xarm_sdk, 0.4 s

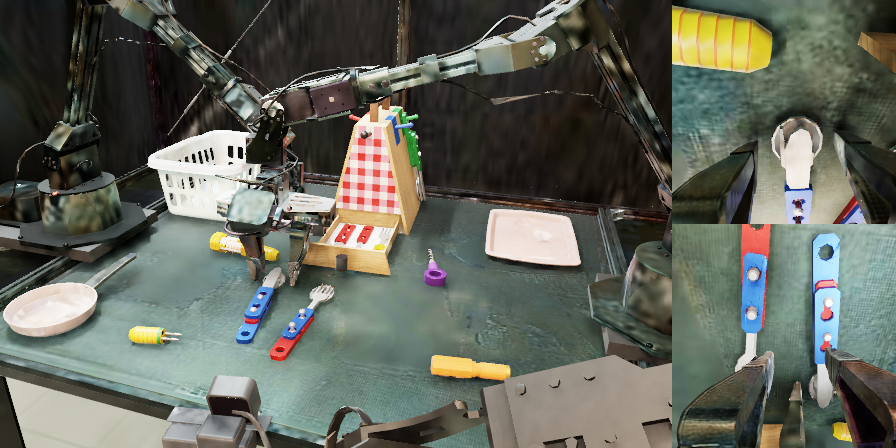R -117 38 81, -5 2 -100, -13 99 2, 35. L -34 85 14, -21 -4 -98, 18 -98 0, 50. Camera -727 -251 432, 87 29 -40, 32 -95 0
right.set_servo_cartesian([-117.0, 38.4, 81.2, 178.6, -2.6, -172.6])
right.set_gripper_position(470)
left.set_servo_cartesian([-34.4, 84.8, 14.5, 180.0, 12.3, 10.1])
left.set_gripper_position(671)

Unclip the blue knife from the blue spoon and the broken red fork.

right.set_servo_cartesian([-130.2, 68.3, 80.5, 180.3, 0.0, -169.5])
right.set_gripper_position(479)
left.set_servo_cartesian([-34.3, 84.8, 14.5, 180.0, 12.2, 10.2])
left.set_gripper_position(681)
